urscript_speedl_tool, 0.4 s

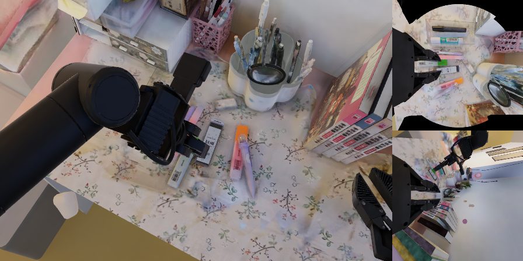R 259 612 176, -32 24 92, 94 -3 33, 21. L -8 788 293, 23 96 18, 89 -13 -45, 31. Camera 833, 0 92 38, 100 0 0

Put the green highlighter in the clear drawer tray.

speedl(in_tool([0.000, 0.000, 0.000, 0.00, 0.00, 0.00]), a=5) # right
rq_move(203) # right
speedl(in_tool([-0.079, -0.014, -0.030, 0.16, -0.01, 0.05]), a=5) # left
rq_move(171) # left
